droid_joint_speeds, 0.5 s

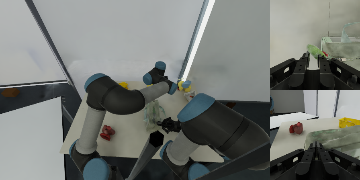R joints -226 -90 151 -92 -32 -153, 335 -101 150, 29 92 -27, 95 -30 0, 1. L joints -220 -58 82 -113 -90 51, 608 -87 180, 0 0 -100, -100 2 0, 17. Camera -106 52 979, 68 4 -73, 5 -100 0

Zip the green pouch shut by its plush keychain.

[0.00, 0.00, 0.00, 0.00, 0.00, 0.00, 1.00, -0.05, -0.10, 0.16, -0.06, 0.00, -0.05, 1.00]
